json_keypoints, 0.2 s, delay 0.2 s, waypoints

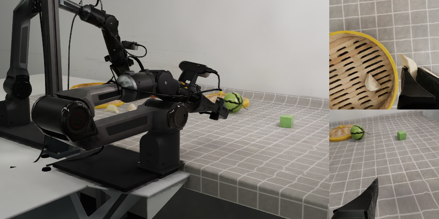R 169 -312 104, 90 -7 -43, -11 -99 -8, 100. L 404 217 114, 35 2 -93, -10 -99 -6, 15. Camera -721 -872 336, 76 61 -22, 62 -78 0
{"right": {"points": [61.0, -304.0, 155.1, 175.9, -252.9, 108.7, 162.5, -371.3, 99.0]}, "left": {"points": [361.0, 214.7, 225.8, 401.8, 199.6, 112.7, 405.4, 233.9, 114.6]}}

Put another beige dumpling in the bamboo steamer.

{"right": {"points": [61.0, -304.1, 155.2, 176.0, -253.0, 108.8, 162.5, -371.4, 99.2]}, "left": {"points": [376.7, 266.9, 225.6, 420.1, 264.7, 112.8, 415.9, 293.6, 114.4]}}
